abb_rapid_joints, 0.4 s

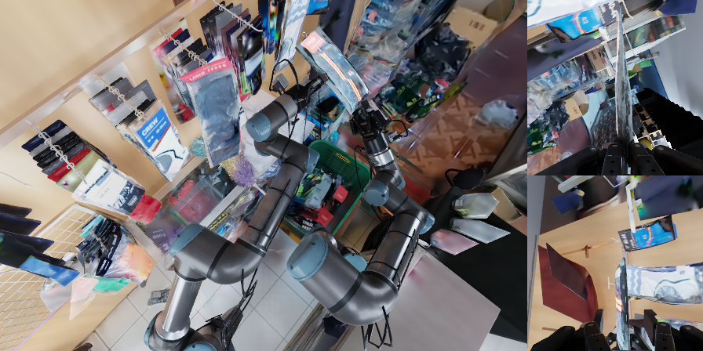R joints 18 -109 133 -90 31 -199, 461 -541 498, 88 7 46, 44 20 -87, 52. L joints 33 -43 40 -174 -109 -245, 575 -472 562, 25 -97 -6, -37 -15 92, 8. Camera 139 -9 1252, 31 -16 -94, -47 -88 0
T_ROB_R: MoveAbsJ [18.4,-108.5,133.5,-89.9,30.8,-199.1], vmax, fine, tool0;
T_ROB_R: g_MoveTo 51.8;
T_ROB_L: MoveAbsJ [33.3,-42.6,40.3,-174.2,-109.0,-245.3], vmax, fine, tool0;
T_ROB_L: g_MoveTo 7.5;

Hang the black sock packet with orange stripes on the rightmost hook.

T_ROB_R: MoveAbsJ [23.2,-106.5,128.3,-80.0,33.0,-207.3], vmax, fine, tool0;
T_ROB_R: g_MoveTo 52.5;
T_ROB_L: g_MoveTo 0.0;
